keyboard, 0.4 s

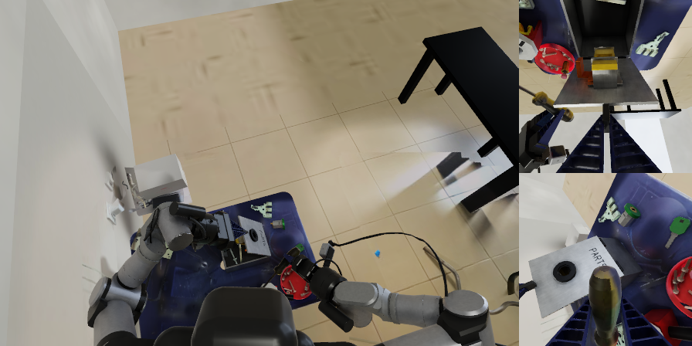R 111 1078 241, -46 64 61, 60 74 -31, 32. L -44 1018 311, 58 80 16, -27 0 96, 8. Camera 1272, 1 89 46, 100 -1 0

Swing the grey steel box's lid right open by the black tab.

R> a16 f36 s11 k10 e12 j2 x32 L> d43 r13 w12 x8
